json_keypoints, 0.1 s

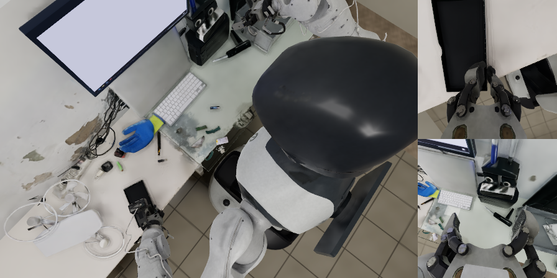R 459 -349 346, 78 22 -58, 26 -97 -2, 120. L 266 435 16, 50 -22 -84, -39 -92 0, 2. Camera 147 190 983, 14 -16 -98, -76 -65 0
{"right": {"points": [365.5, -374.8, 416.1, 441.2, -280.8, 347.1, 477.3, -416.2, 344.7]}, "left": {"points": [206.2, 461.1, 116.8, 261.9, 425.0, 16.2, 270.5, 445.1, 16.2]}}

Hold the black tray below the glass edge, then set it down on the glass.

{"left": {"points": [205.7, 461.0, 121.1, 261.9, 425.9, 20.6, 269.8, 444.3, 20.6]}}
